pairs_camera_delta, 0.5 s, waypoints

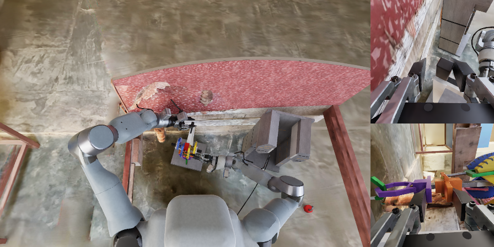R 37 194 1320, -98 -18 8, 0 -41 -91, 38. L 50 -4 1217, 80 5 60, 25 88 -40, 38. Camera 1549, 0 -40 -91

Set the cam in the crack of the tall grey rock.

R: position x=+11 y=+39 z=-18 rotation rx=-0.2 ry=+1.3 rz=+1.5 grip=-4 | L: position x=-4 y=-8 z=+1 rotation rx=+0.6 ry=-0.5 rz=-0.8 grip=-2
